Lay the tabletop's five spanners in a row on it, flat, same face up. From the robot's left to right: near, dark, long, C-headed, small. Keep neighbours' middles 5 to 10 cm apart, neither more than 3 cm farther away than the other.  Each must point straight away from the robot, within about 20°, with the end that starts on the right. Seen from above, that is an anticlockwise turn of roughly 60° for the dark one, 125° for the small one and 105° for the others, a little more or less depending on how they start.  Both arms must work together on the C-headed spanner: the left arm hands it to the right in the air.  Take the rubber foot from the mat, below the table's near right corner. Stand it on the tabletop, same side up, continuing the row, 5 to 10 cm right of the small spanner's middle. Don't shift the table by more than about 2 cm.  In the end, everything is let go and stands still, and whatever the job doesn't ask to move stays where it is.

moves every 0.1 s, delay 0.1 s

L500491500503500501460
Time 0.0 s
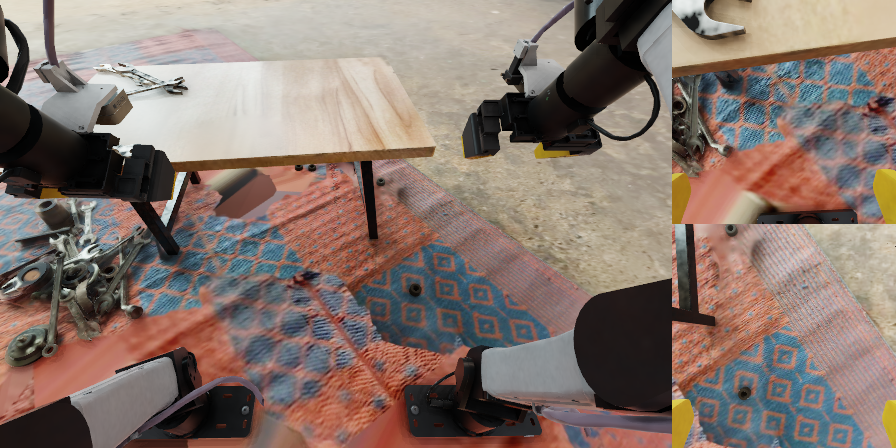C548 R561568348499588547600501501094 L430568325500588547600501498094

L500482500505500501460
L499463501512499503469
L499447503519498504487
L493449509516488504494
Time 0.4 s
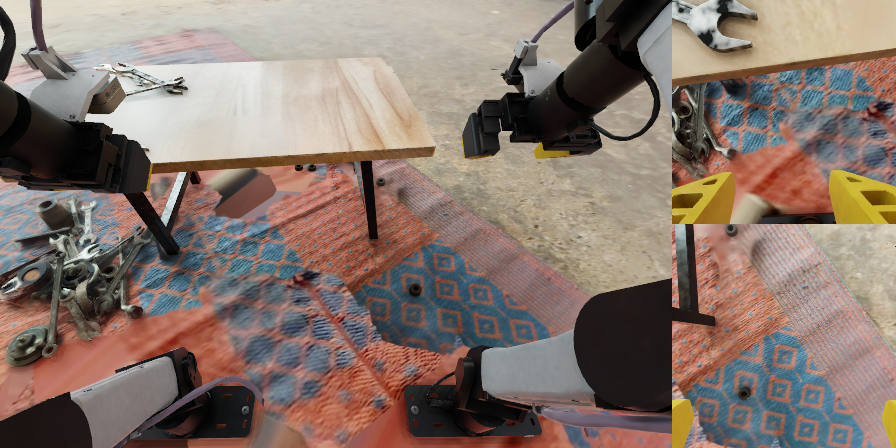C548 R561568348499588547600501501094 L430560326497584555600504499042

L489457516511480502500
L479473527506463502500
L468487537502449501500
L459496541508438504500
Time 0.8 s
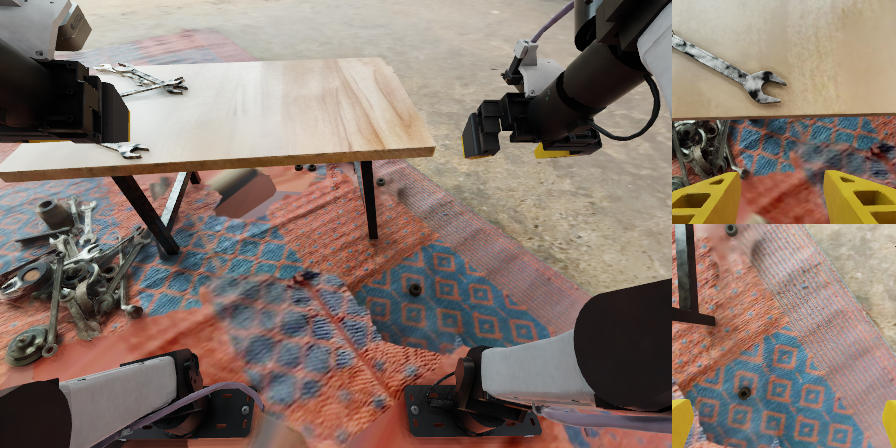C548 R561568348499588547600501501094 L428550333482579558598507521042

L453496541517431508500
L454496533522433511500
L456499525522436512500
L465501518519450511500
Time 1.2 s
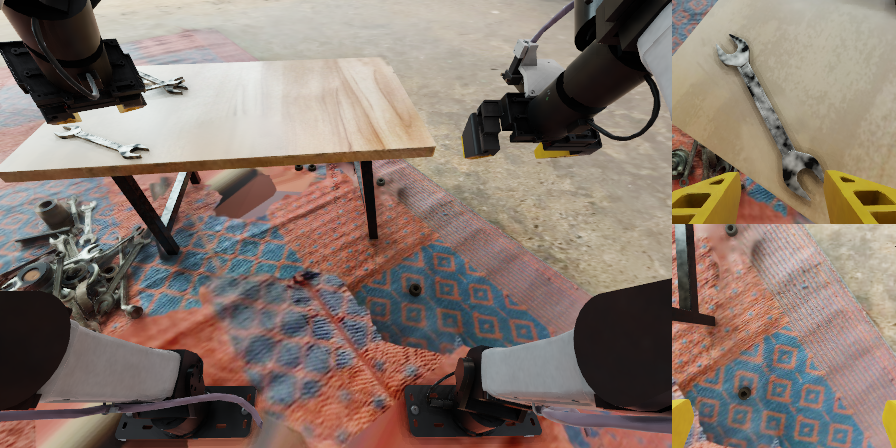C548 R561568348499588547600501501094 L416552348444571543567509573042

L474500513516463509500
L484494504514477507500
L491493500510486505500
L496495500506493503500
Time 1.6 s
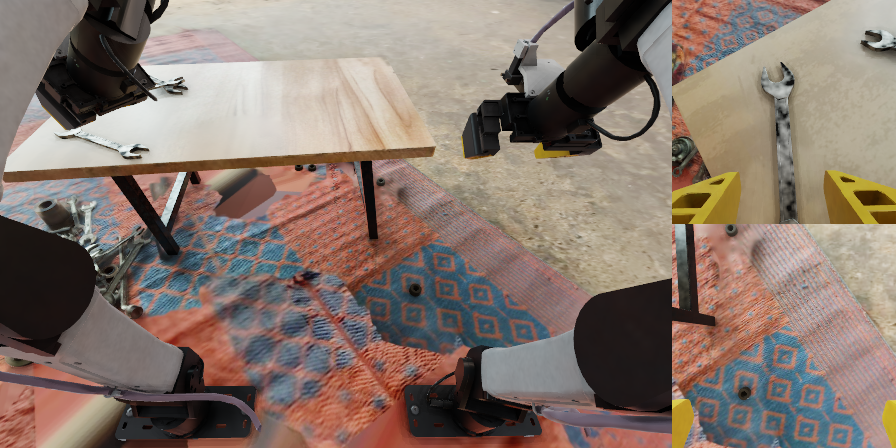C548 R561568348499588547600501501094 L410554351429563532543503590042

L499499501503497501500
hold
hold
hold
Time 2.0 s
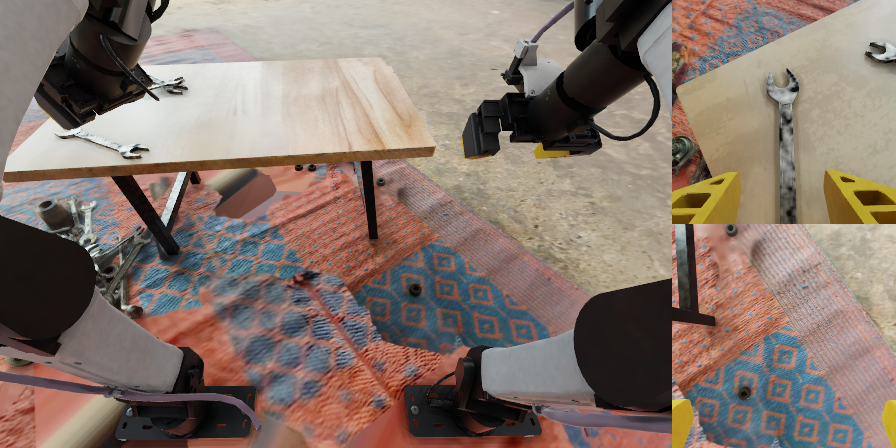C548 R561568348499588547600501501094 L410554351429563531542502591042

hold
R500498500 L497506501
R500496500 L495512501501499500500
R500489501 L493521500
R501482502 L492523498
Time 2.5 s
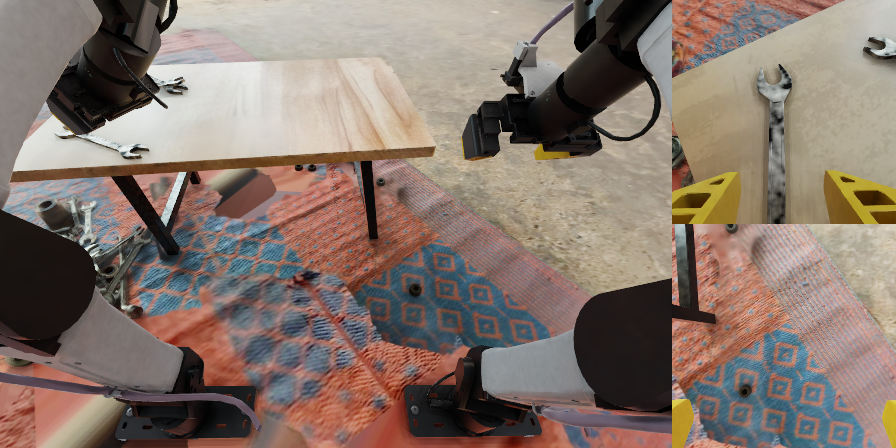C548 R561568347498589545600501501094 L410559355429562532541501591042

R501474504 L492519494
R501470504503500499500 L493514493500500500500
R501468505506500499471 L496508493
R502468505508500499471 L497506493
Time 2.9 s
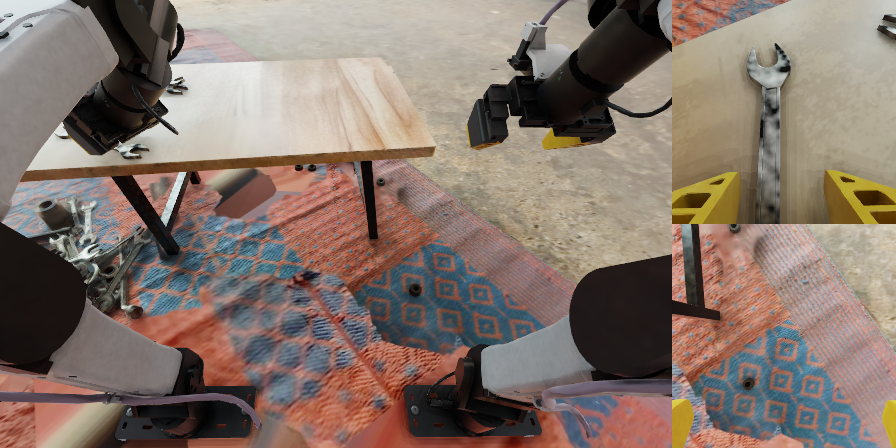C548 R561561347499589545600501501079 L409567355428562531541501591042

R501471503509500499486 L497504494
R500474503510500499500 L497504494
R498480503508498499500 L497507494500500500460
R496483503507497499500 L497510494499500500460
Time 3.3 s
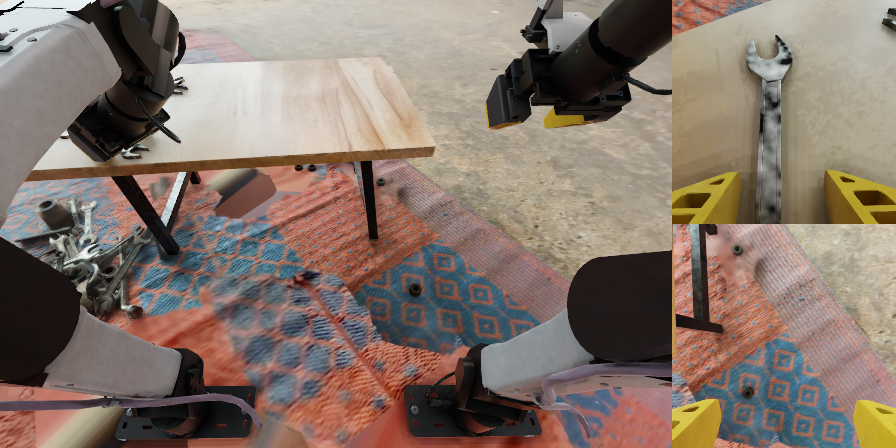C548 R562555347500586551600499501066 L408568354427560533540499592017

R492484504506494499500 L498510496498501499483
R489487504505491499500 L499511496496501498488
R485489506505488499500 L499512496495501498488
R481492507504485499500 L499512496495501498488
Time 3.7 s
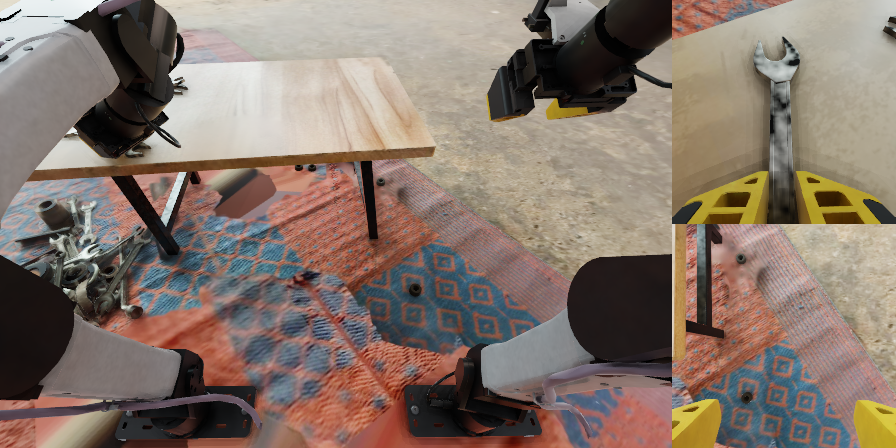C548 R560552348498584554600498506066 L408567354427559534540496592012

R477491509504482499500 L499503496495501498490
R475490510505480499500 L499494496494501498490
R472490510508478499500 L500475498495502498490
R469490510511476498500 L501457502498503499490
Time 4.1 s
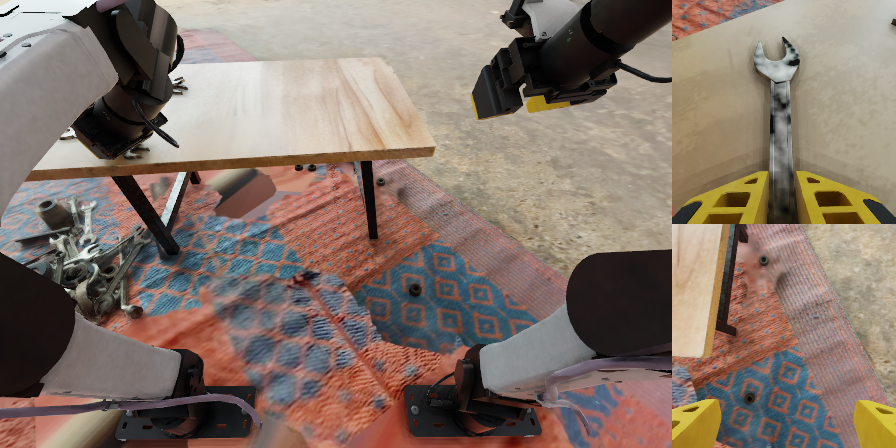C548 R554552350490583555597496523066 L408567352428562530540503591012

R465490511514472498500 L504450506503507501490
R463492507514470498500 L506452505505510504490
R461491505515468497500 L512466503503518508490
R459491504516467497500 L519476503502524511490
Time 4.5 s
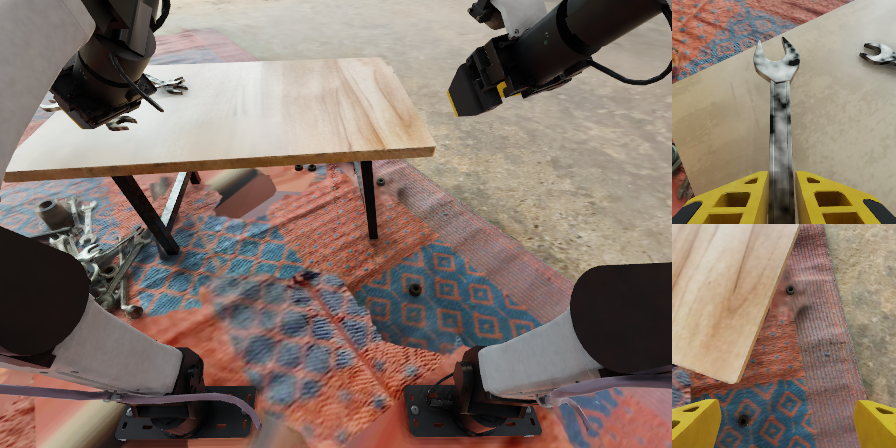C548 R544550355477575561587488547066 L410555355429560538547500588012

R458491504516467497500 L527480500502533515490
R458491504515466497500 L531483496500538518490
R458491504516466497500 L538484497499546523490
R458492505516466497500 L543486500499552527490
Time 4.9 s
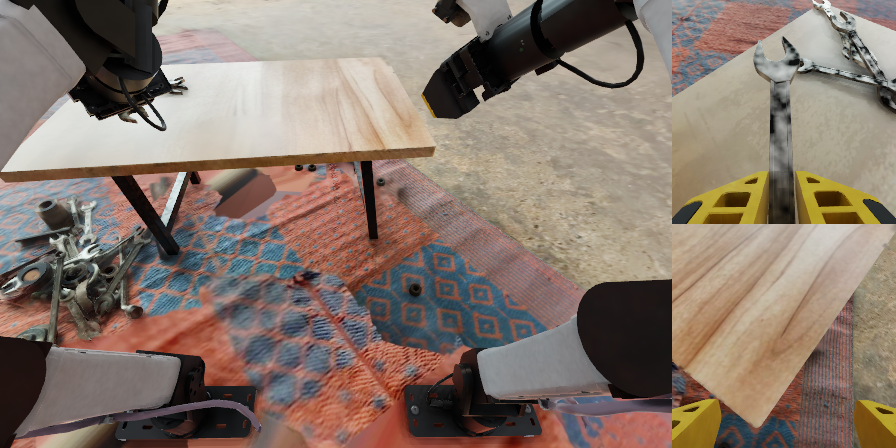C548 R533547358460567563568476569066 L420549358440544567574500567012

R458495506515466497500 L549489503498557530490
R459496507515466497500 L555490505498561533490
R459498508515465497500 L560490508500564534490
R459496508515465497500 L562489508502566534490
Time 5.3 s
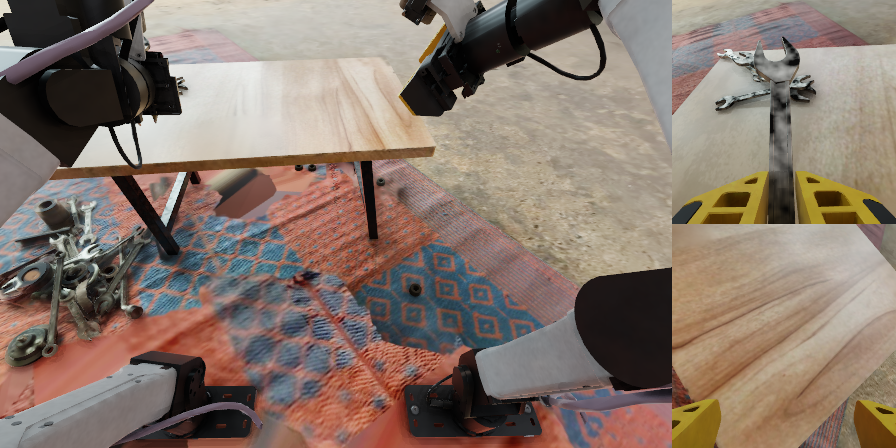C548 R521547361443560556542463583066 L433546360474530592595522520012

R459493507516466498500 L565487507505568533490
R460487507519466499500 L569484504508570531490
R463483505519468499500 L570482503510570529490
R465483504519469500500 L569474500513570527490
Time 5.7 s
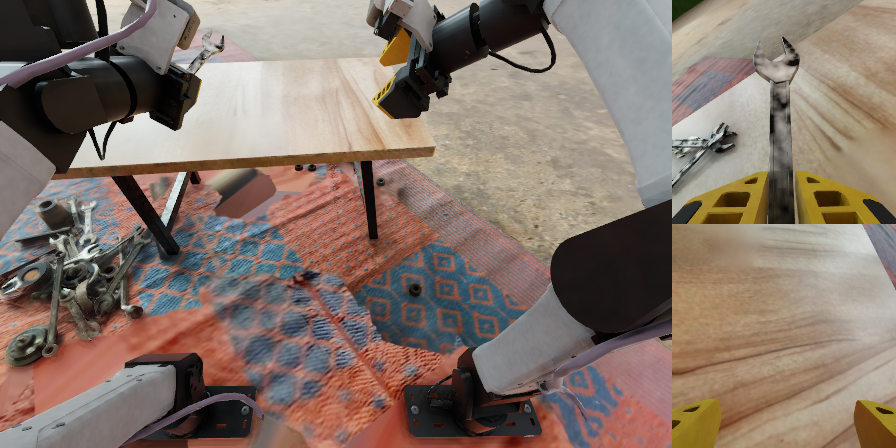C548 R510548365429557543513451586066 L448548365524532592580546463012

R469486503517472500500 L562466494516565524490
R471488502515474500500 L555461490519560521490
R474488502514477501500 L545462489520552516490
R476488502513479501500 L537464491521545513490
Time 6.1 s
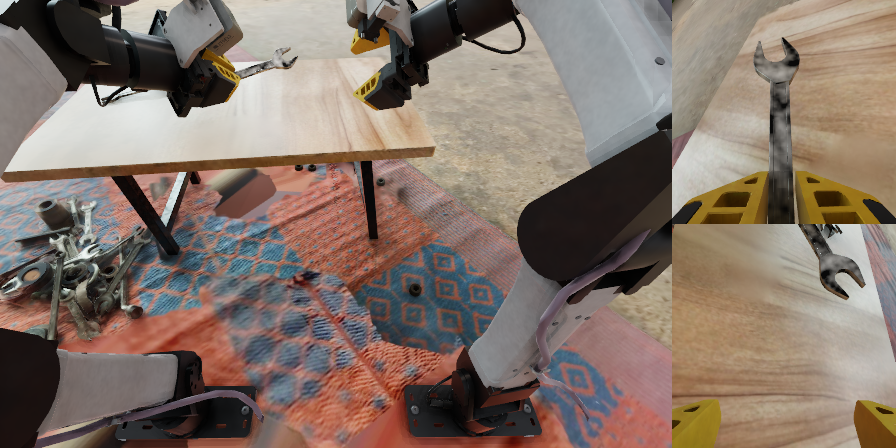C548 R503546367422554531491441580066 L464547367563541565538557427012

R480489501511483501500 L530468491520536509490
R482489501510485502500 L524469492519529506490
R482491499508488502500 L518474491515521503490
R481492499507490502500 L513477492513515501490
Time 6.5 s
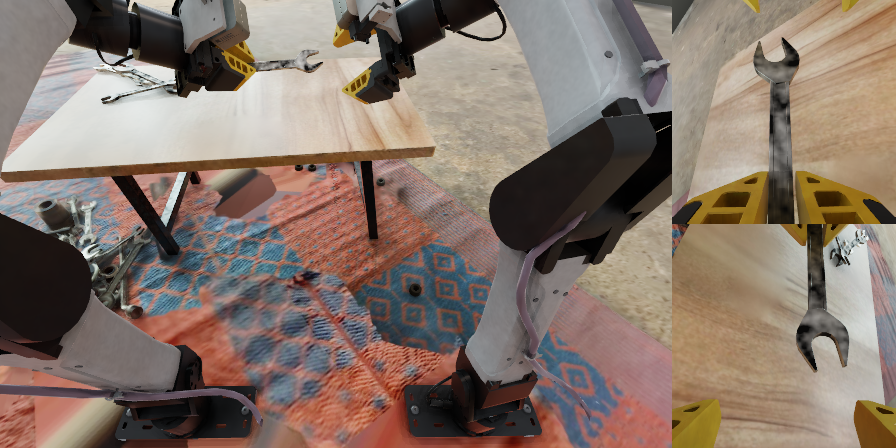C548 R498545369419553524480435574066 L469544367574544550512565425012

R477494498504493502500 L508485494508509500490
R475495498503496502500 L506492496504506500490
R474496499 L506492496503505499490
R475499499499500500500 L505490497503504499490
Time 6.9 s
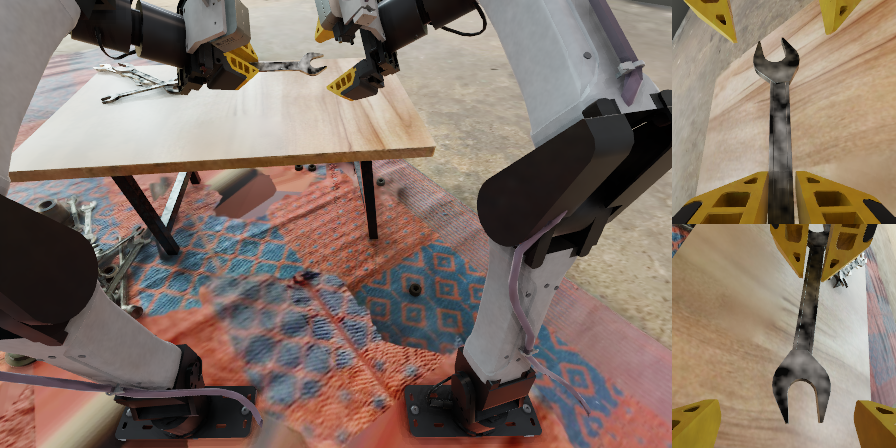C548 R491543369417550522476430568066 L470545367575545548508566425012

R482502498497502499500 L505487496504504498490
R486501501498502500500 L505486495504504498490
R492500503 L506485495505504498490
R495501502 L506485495505504498490
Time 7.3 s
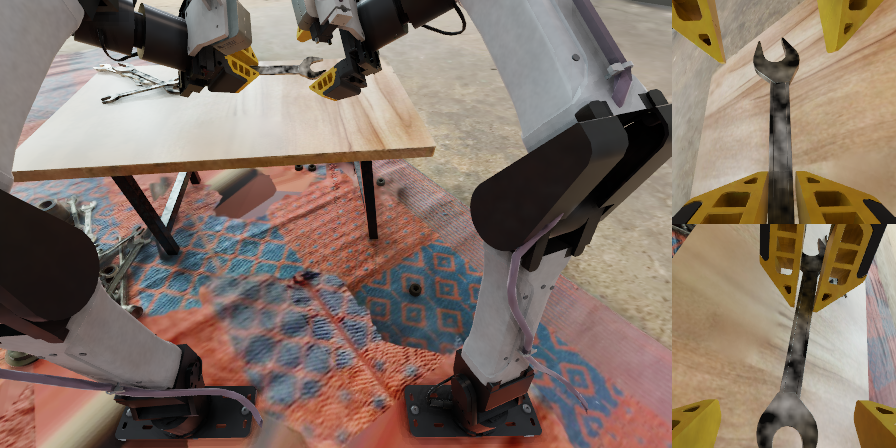C548 R487544368417552523476431569066 L469546367574546548508565425012

R496501501 L506485495505504498490
R496501501 L506484495505504497490
R496501501 L506484495505504497490
R496501501 L506484494505505497490
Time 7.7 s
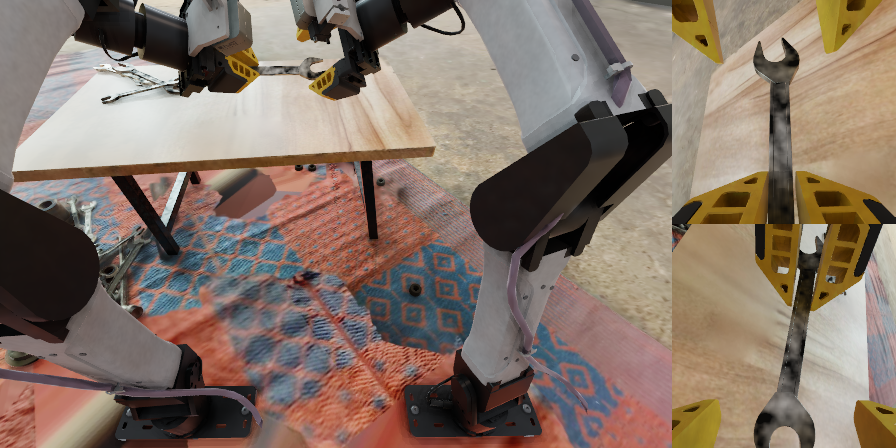C548 R487544368418552523476432569066 L469546367574547548508565425012

R496501500 L506484494505505497490
R496501500 L506484495505505497490
R497501500 L506484495505504497490
R498501501 L506484495505505497490
R498501501 L506484494505505497490
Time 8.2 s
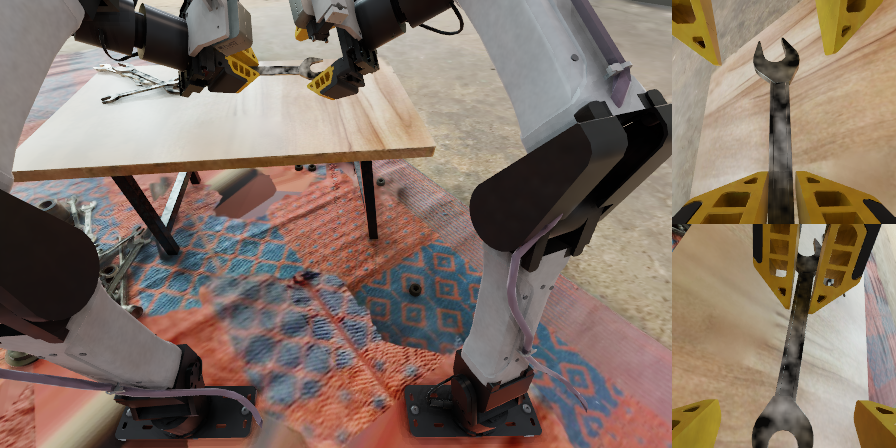C548 R486544368417552523477432570066 L469546367574547548508565425012

R498501501 L506484495505505497490
R498501500 L506484495505505497490
L506484495505505497490
L506484495505505497490
L506484495505505497490
L506486494504504497490
L505490495503503497490
L503494496502502498490
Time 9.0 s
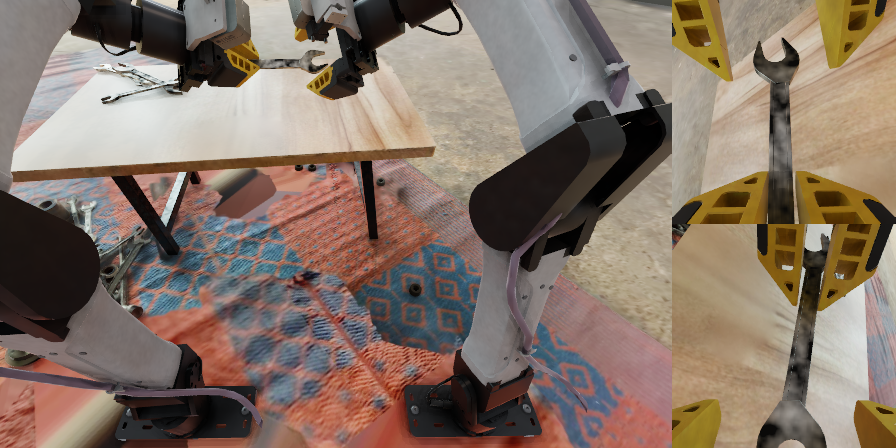C548 R486544368417552523477432570066 L470544367576544548507567426012

L503495497
L502495497
L502495497
L502495497
L502496497
L502495497
L501496497
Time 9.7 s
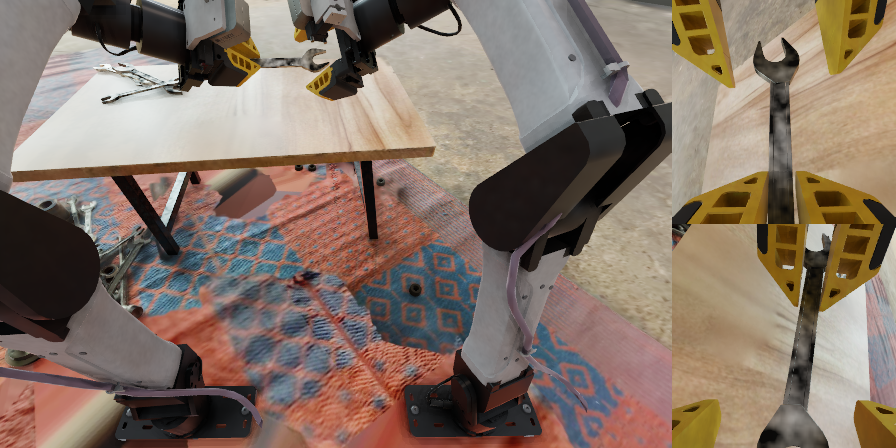C548 R486544368417552523477432570066 L471543367577543547507567427012

L501496497
L501496497
L501496498
L501496498
L501496498
L501497498
L501496498
L501497498
L501497497
R502500503 L500497497
R504500507500499501500 L500497498
R506500509 L499497498
R507497508 L499497498
R508492505504500501460 L498497498
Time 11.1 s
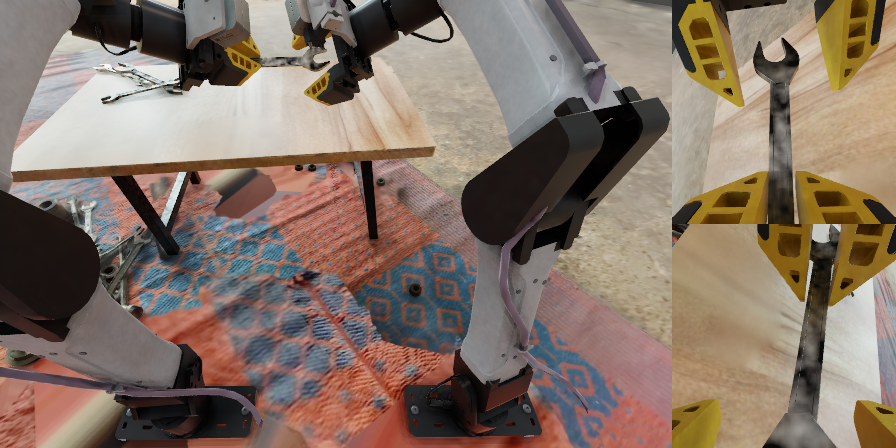C548 R485547370417552519476435572066 L471543367577543547507568427012

R507489502505501501460 L498497498
R506488500505501501460 L497497498
R505490499503500500471 L497496499
R505490499503501500472 L497496499
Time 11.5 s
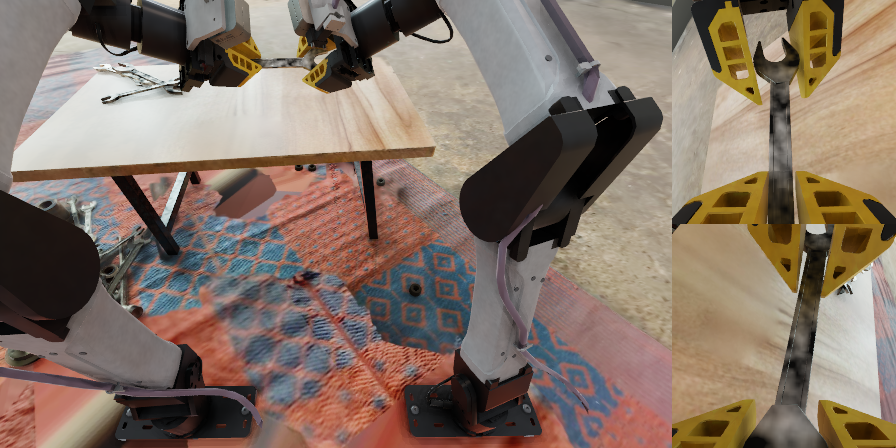C548 R485547371417552519476434571029 L471543366577543546507567426012

R504490499504501501472 L496496499
R504490499504501501490 L496497499501500500530
R503491499503501500490 L496497499501500500530
R508491499503501500490 L495494496500500500520
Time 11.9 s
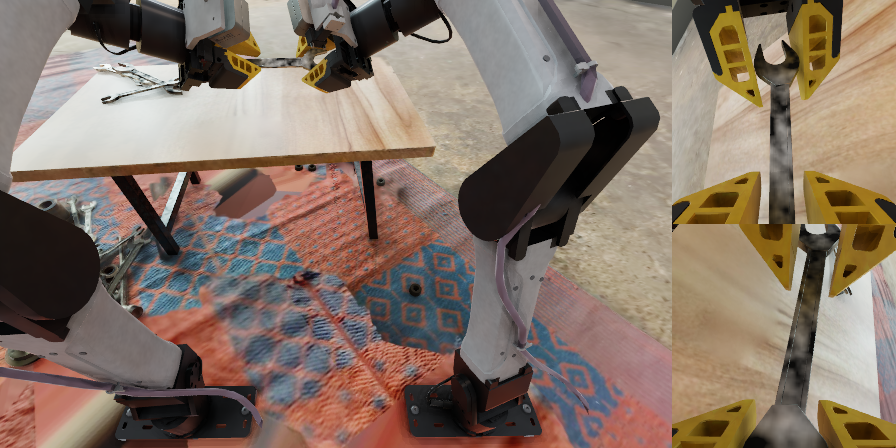C548 R485547371417552519476434571029 L471542366578542546506569428041

R512491500503501500490 L492494495
R516491501503502501490 L487488493
R521491503504502501490 L483486493499497500500
R515491501501507504490 L476490498497491499500
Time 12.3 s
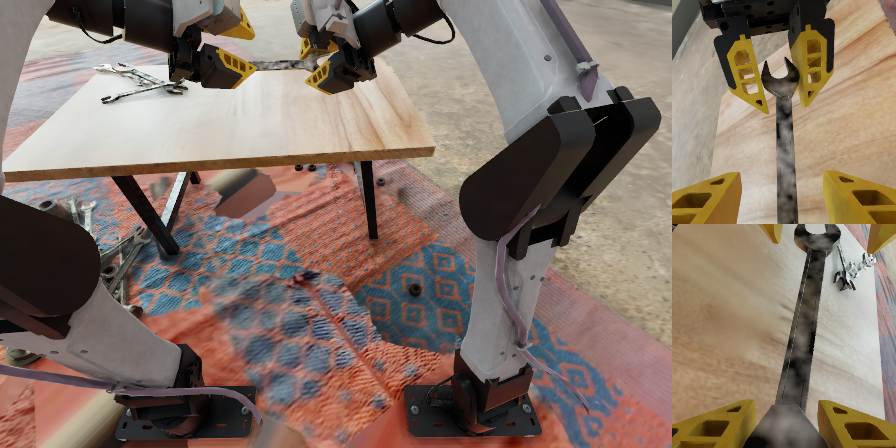C548 R487548372418553520476435572029 L469537362578542546506568427041

R507490497499512507490 L472495502496486497500
R494487489492522512490 L464505509490477494468
R486481483487531515490 L458510511486470491468
R474479478480540521490 L445518514480458486486
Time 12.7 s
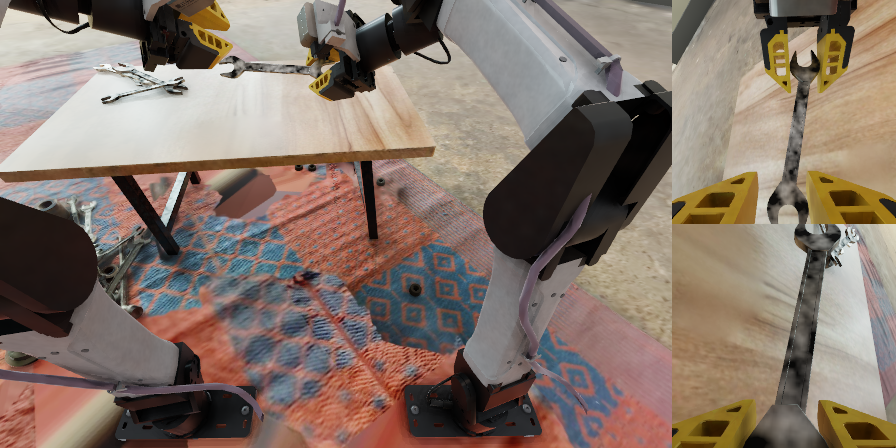C548 R484551375417546533494435576029 L460534364572539558521567429009

R469483482474548525490 L433524518475450483500
R470489490469556527490 L423529521471442479500
R474493499467562528490 L417532524470438478500
R479492505469567529490 L411533524470435477500
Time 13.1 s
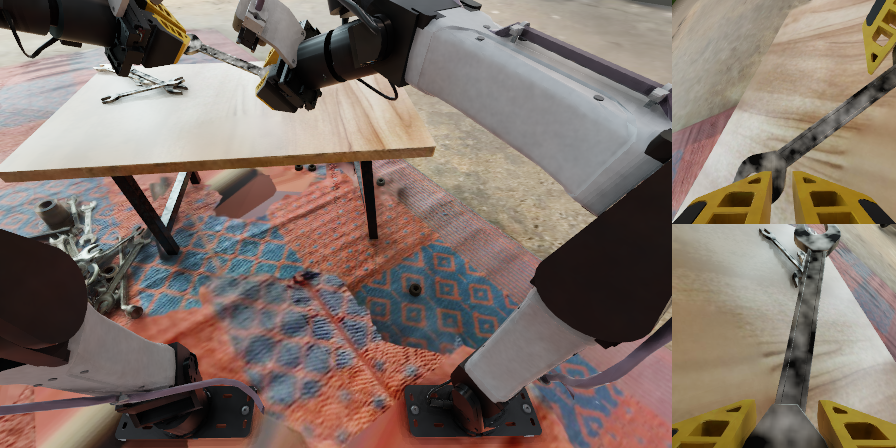C548 R466551365426541553538460584029 L441537371545543578563547438009

R482489511473570530490 L407534525472433477500
R485488516477568529490 L403534527473432478500
R489484517482566529490 L403532524474431480500
R497478515489558528490 L408530518478436484500
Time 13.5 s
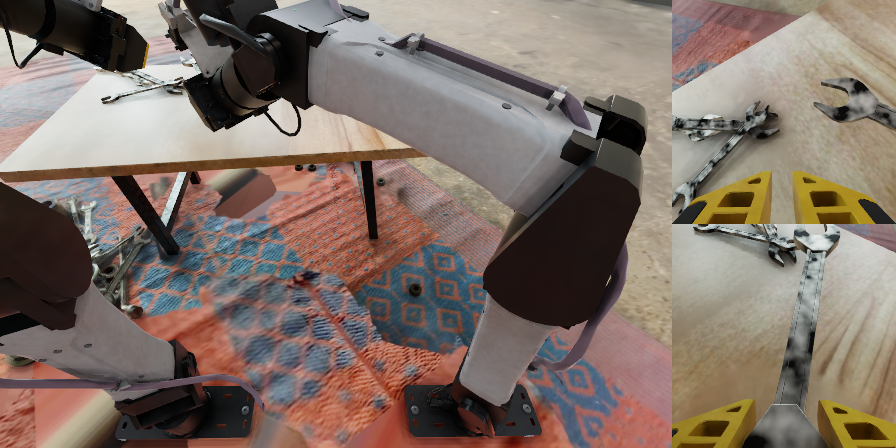C548 R451558363457554572583492556029 L417546380508562578596516478009

R500473513496550527490 L415529514482441487500
R507471512501538523490 L428528507486450490500
R509471511504529519490 L438526505489457493500
R513473509505520513490 L454521500492468497500
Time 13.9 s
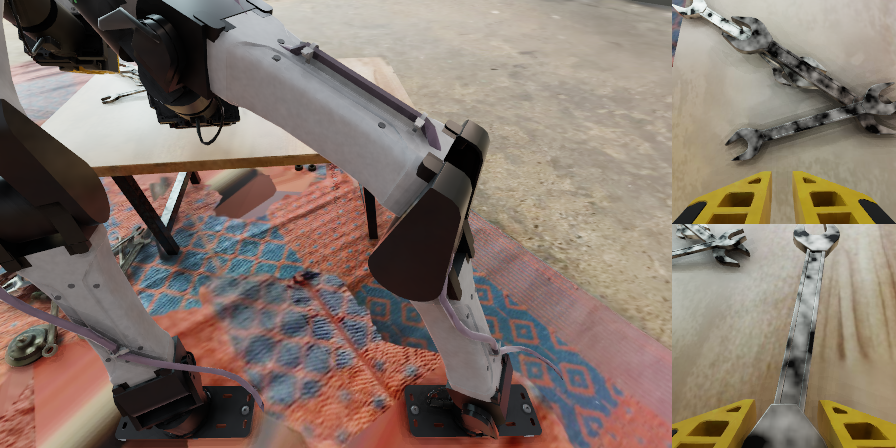C548 R447559364477557579597510521029 L398555386484576563597503522009

R513474507507513509490 L464516498495476499500
R511481505506508504490 L475511494496484501500
R511488503504506501490 L479507493497488501500
R510494501502504498490 L488501497499494501500
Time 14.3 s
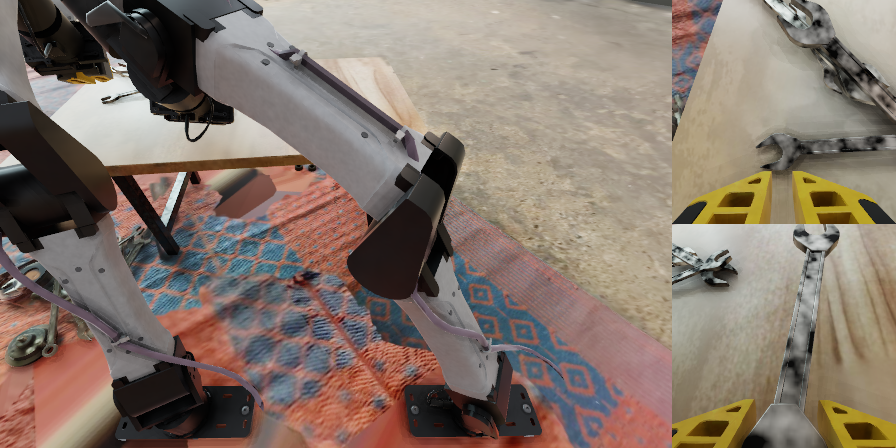C548 R447558365479556580598516515029 L394558387478577559594501535009

R509498501502503497490 L496496501502498501500
R507496502503503498490 L495499501
R507493502503503499490 L495502500
R508487502504503500490 L494505497498497500500
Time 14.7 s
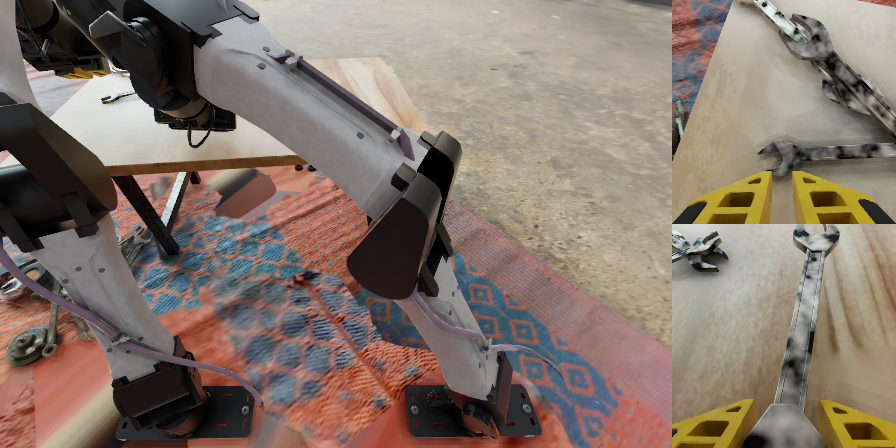C548 R447561365481558579598513514029 L394556388477576562594500535009

R508486502504503500490 L493504497498497501500
R508486503504503500490 L493504497498497501500
R508485503505503501490 L493504497498497501500
R507483503505503501490 L492504497498497501500
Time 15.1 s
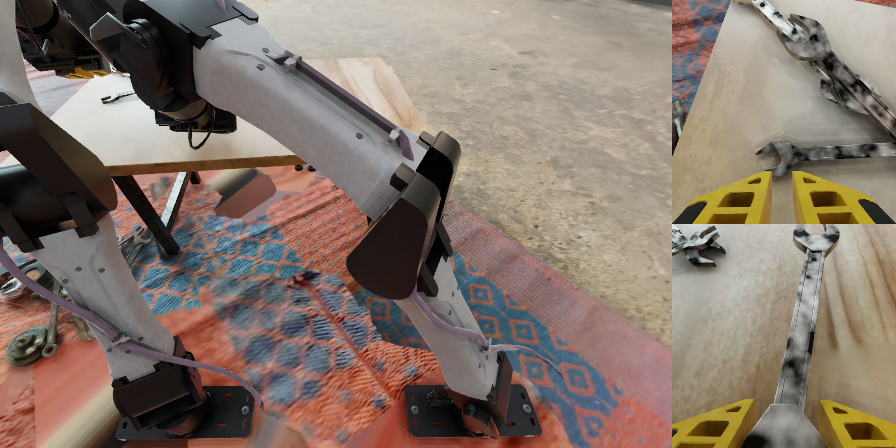C548 R447562365481559578598513514029 L394556388478576562594500534009

R508483503505503501490 L492504497498497501500
R509482502505504501490 L493504497498497501500
R508482503505504501490 L493504497498497501500
R508482503505503501490 L493504497498497501500
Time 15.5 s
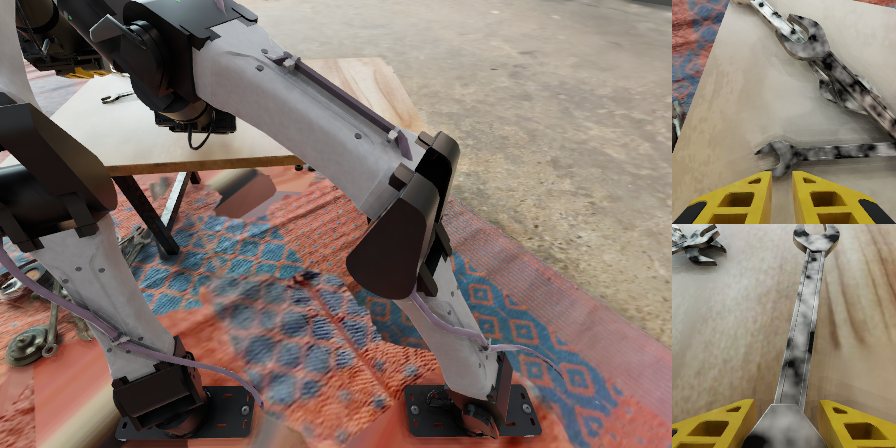C548 R447562365481560578598512514029 L394556388478576562594499534009

R508481504506503502490 L493504497498497501500
R508481503506503502490 L492504497498496501500
R510483503505503501490 L492504497498496501500
R511480502505503501490 L493504497498497501500
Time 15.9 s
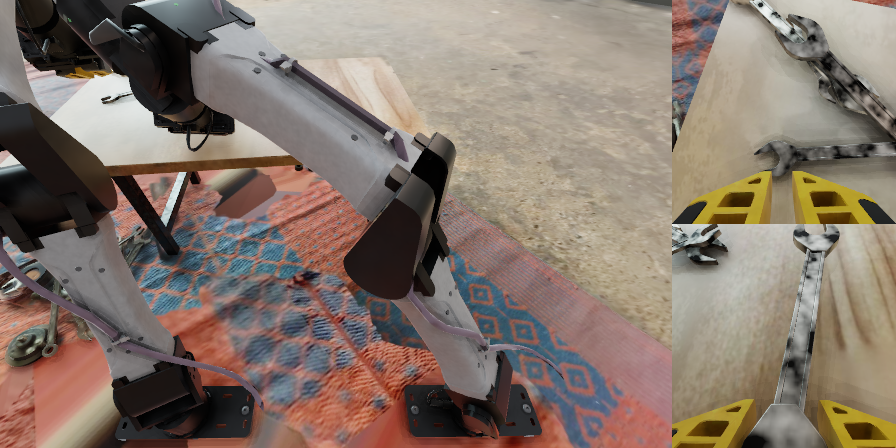C548 R447563365481559578598513514029 L394556388478576562594499534009

R511479502505503501490 L493504497498497501500
R500500500500500500490 L500500500500500500500
hold
R501499501
R503496502 L497500499
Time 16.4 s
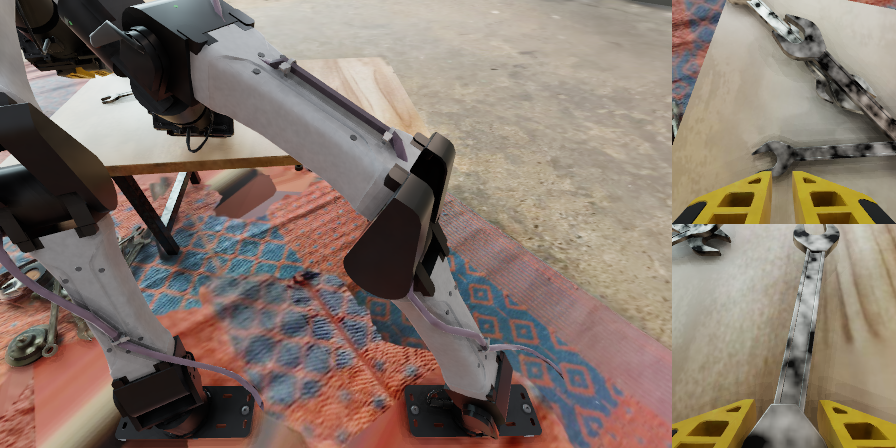C548 R446564364479561576598514516029 L395556388479575562594498533009

R505494503503502499490 L496500498
R505491504504503500490 L496500498
R506491504504503500490 L496501498
R506491504504503500490 L497501499
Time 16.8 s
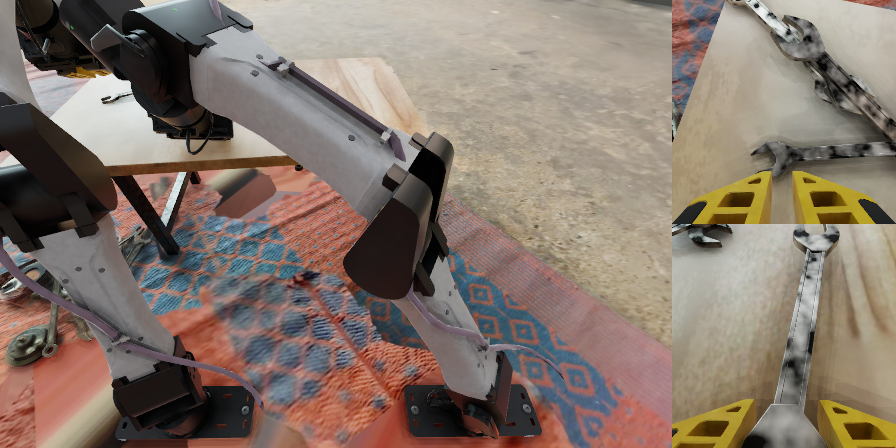C548 R445565364479562576598514516029 L395556388479575562594498533009

R506491504504503499490 L497501499
R507489504504503500490 L497501499
R507488504504503500490 L497501499
R507488504504503500490 L497501499
R507488504504503500490 L497501498
R507487504505503500490 L498501499
R507487504505503500490 L500501500500500500500
R507488504504503500490 L500500500
R507488504504503500490
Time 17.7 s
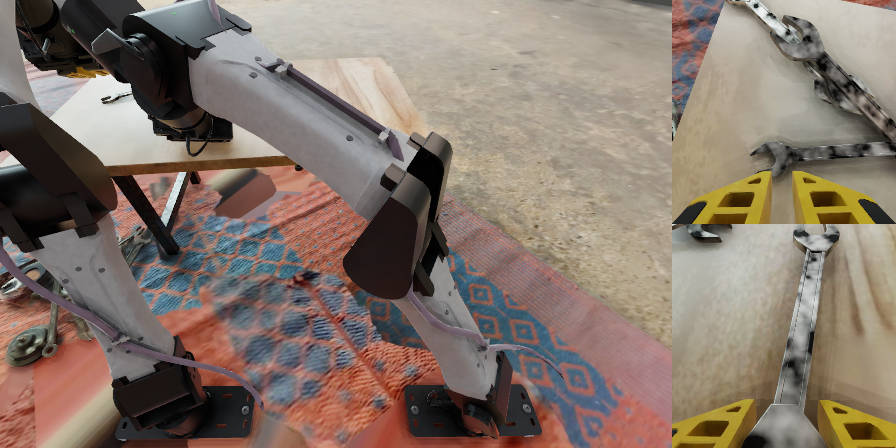C548 R445566364479562575598513517029 L395556388480575563594498533009

R507487504505503500490 L498501499
R507487504505503500490 L498501499
R507488504504503500490 L498501499
R507488504504503500490 L498501499
R507487504505503500490 L498501499
R507487504505503500490 L498501499
R507488504504503500490 L498501499
R507488504504503500490 L498501499
R507487504505503500490 L498501499
R507487504505503500490 L498501499
R507488504505503500490 L498501499
R507488504504503500490 L498501499
R508488504504503500490 L498501499
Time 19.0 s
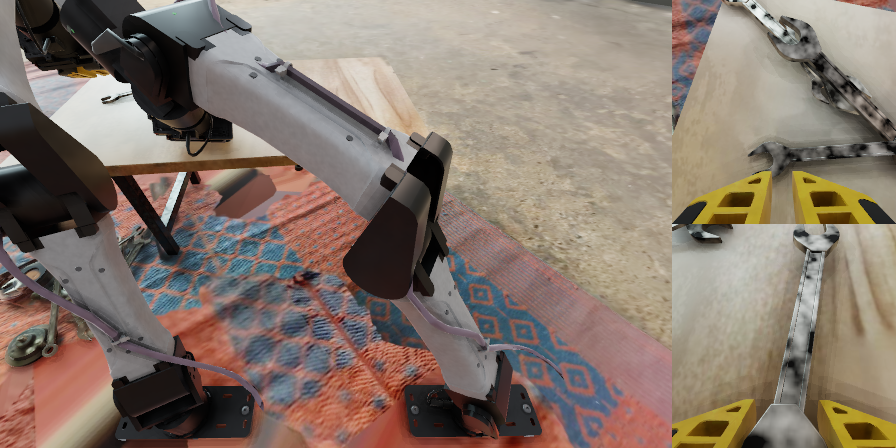C548 R445566364478562575598514517029 L395556388480575563594498533009

R508487504504503500490 L498501499
R505490503503502500490 L498501499
R502496501501501500490 L498501499
R499499500500500501490 L498501499
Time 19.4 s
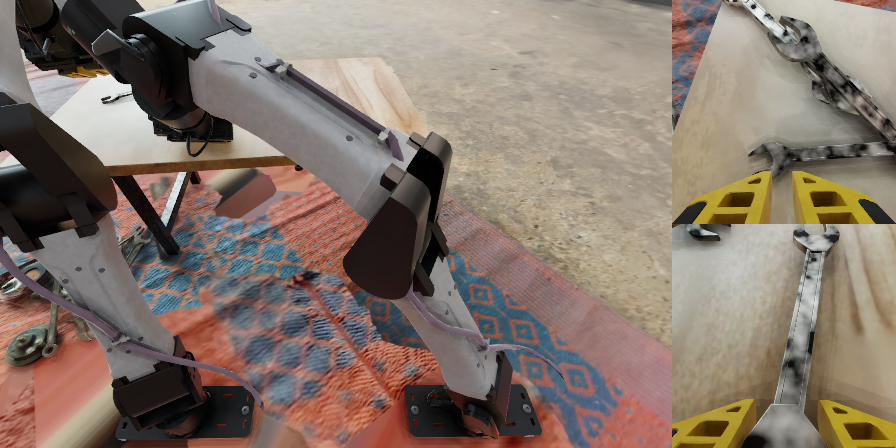C548 R445566364479563575598513517029 L395556388480575563594498533009

L498501499
L498501499
L498501499
L498501499
L498501499
L498501499
L498501498
L498501498
L498501498
L498502498
L498502498
L498502498
L498502498
L498502497
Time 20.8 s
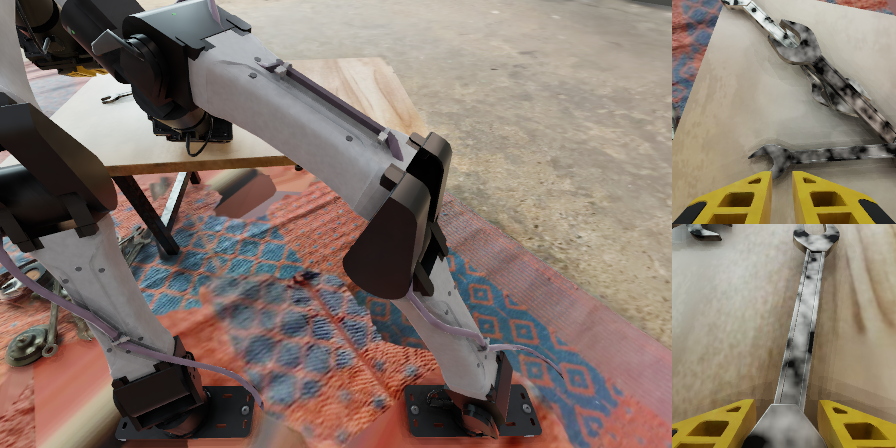C548 R445566364478563575598514517029 L395555389480575563595498533009

L500502498499503501532
R501500500 L501503499500507501532
L506505503502517503515
R502501500 L512504503503526504500
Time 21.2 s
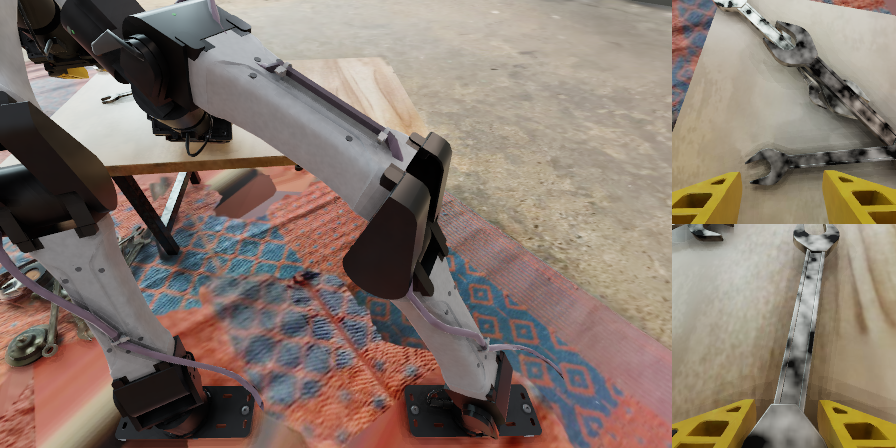C548 R444566364478562575597515517029 L396557391484574565596498527041

R503501500 L516504504505536506500
R504502500 L519504507507544507500
R504502499 L523502507508550509500
R505503499 L526500509510553509500
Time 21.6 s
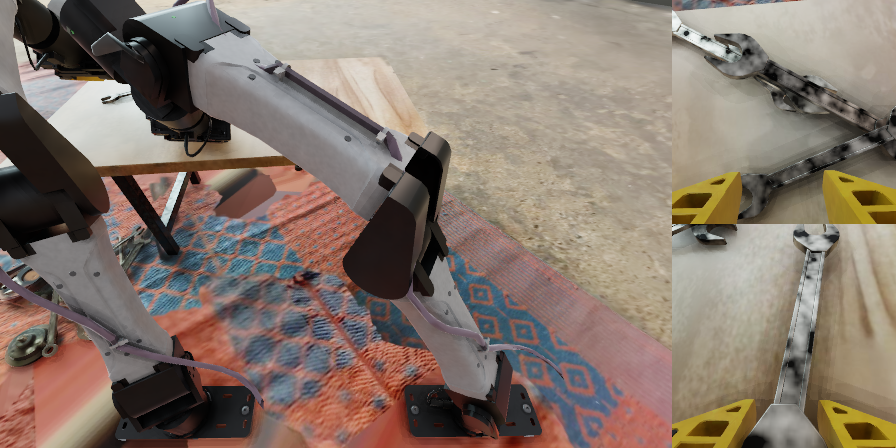C548 R444566365477562575597516517029 L400559393505571570599503490041

R505503498500500498518 L523504513513550510500
R505504498500500498518 L519508515516546511500
R506497498500500498515 L515513510512536508500
R508491498 L512516507509528505500
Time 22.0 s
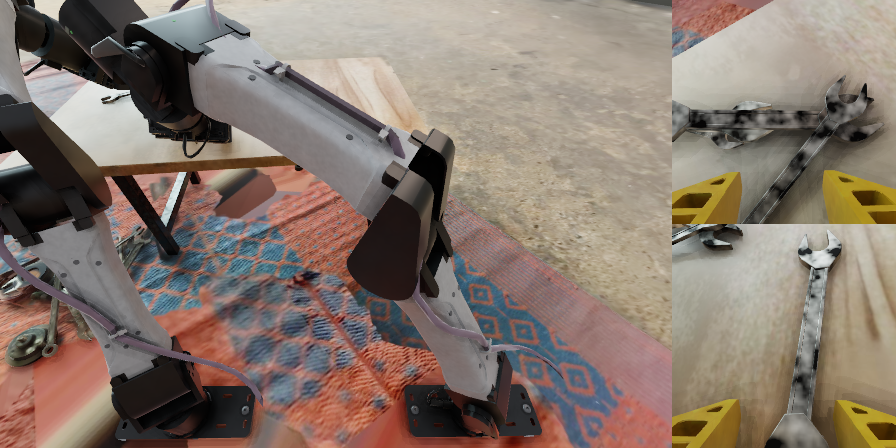C548 R443566364476560576597517517046 L407561396531565569585514448041

R509475497502500501500 L505519504503517503500
R504461499507499508500 L501522502498509501500
R514463489504495503500 L498522501496505499500
R528463478500490496500 L498520501496503499500
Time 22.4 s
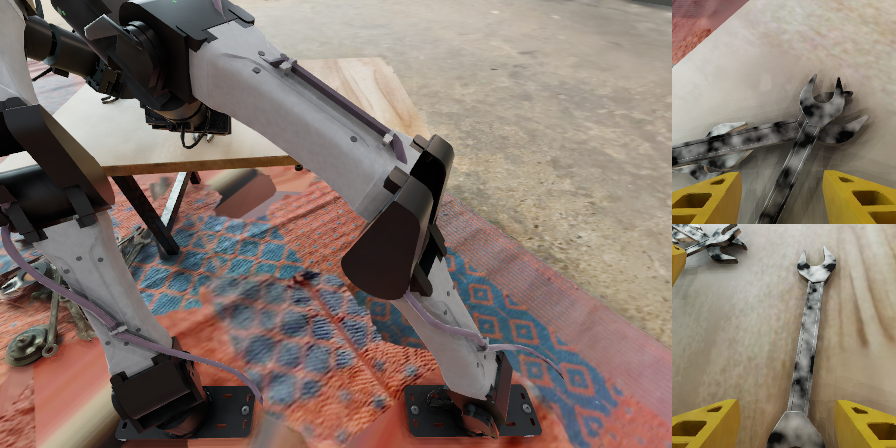C548 R444561364474559577597519518046 L408564397537565567576519438041

R549468459495482489500 L498519500497502499500
R560471448493476487500 L499520500497501498500
R573478436493470487500 L501516497498501498482
R576484432494466489500 L501519495496500499482
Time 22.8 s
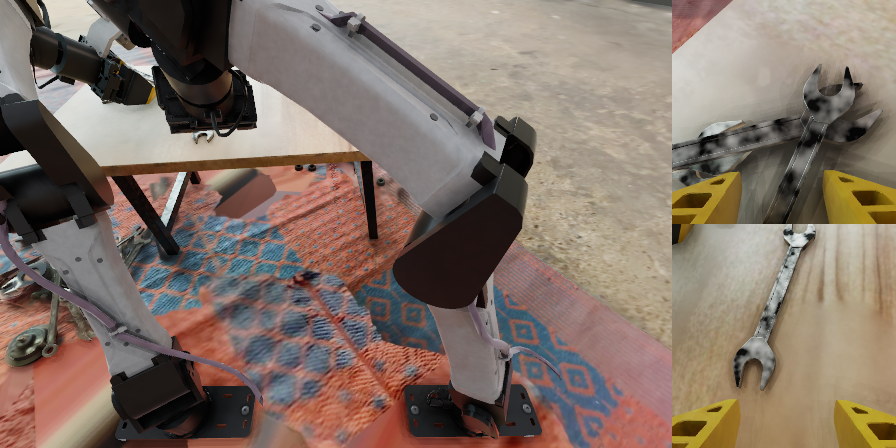C548 R460555348469570564593508537046 L408567398539564566575519437032

R580498433494466489500 L501519495495499499488
R581508434494466488500 L501518495494499499500
R579527443492473488500 L502519494493499499495
R576540453492479489500 L502519494493498499500
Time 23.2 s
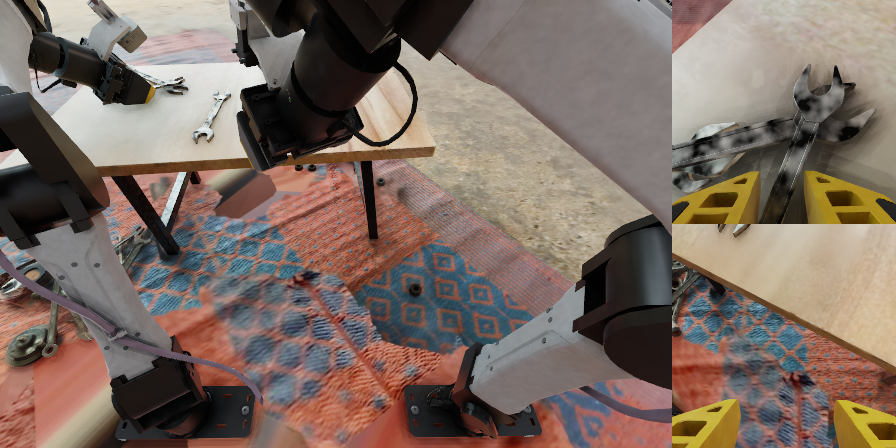C548 R488556326459578547578503562046 L409567398539562567575521437020

R570559471491491491500 L502520494493498498494
R565572484491500493500 L502520494492498498495
R556580499492509496500 L502521494492498498482
R550583507493514497500 L502521495492498498484
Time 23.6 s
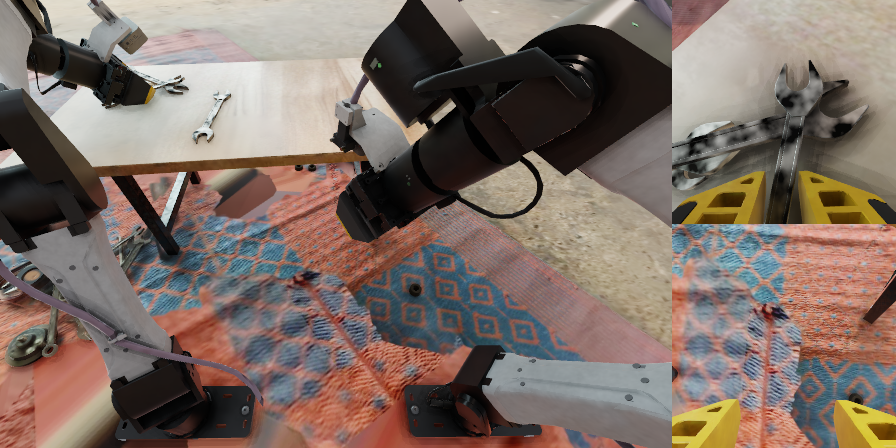C548 R512579321467585541580503560046 L410567397539562568575521437010

R548586511493517497500 L501521496492498498490
R548589511492519497500 L501521496492498498490
R543584509493517497500 L501512496492498498490
R538578506493515497500 L501503497492498498490
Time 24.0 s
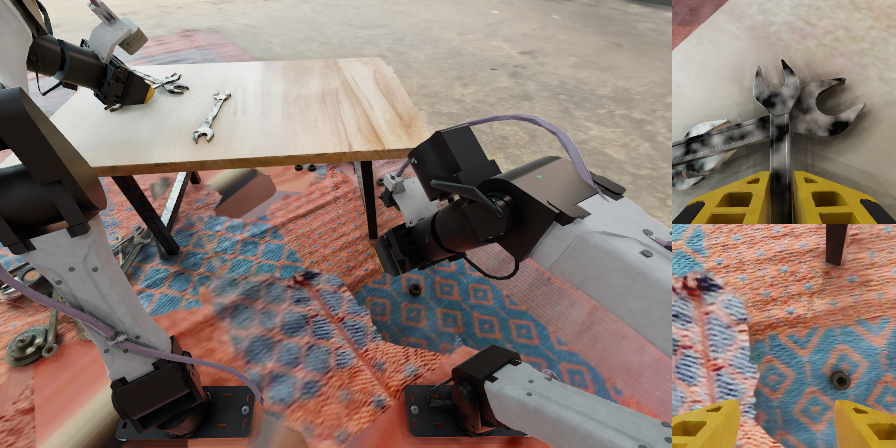C548 R527609328479589541593504538046 L410567396539562568575521437010

R528560502495510498500 L502483498498498499490
R521548499495507498500 L502466504506498501490
R512529497496503499500 L522460499502493500490
R507517496 L541461493496487498490
